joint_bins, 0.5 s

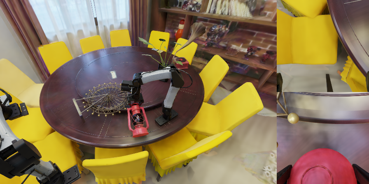R joints 51 83 65 -68 1 74, 163 -201 136, 7 5 -100, -38 -92 -7, 68. L joints 13 76 99 -84 5 11, 270 449 330, 50 3 -86, 3 -100 -2, 98. Camera -424 159 861, 63 -42 -65, -56 -83 0

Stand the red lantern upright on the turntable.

186 102 143 115 178 130 165 128 128 128 128 128 128 255
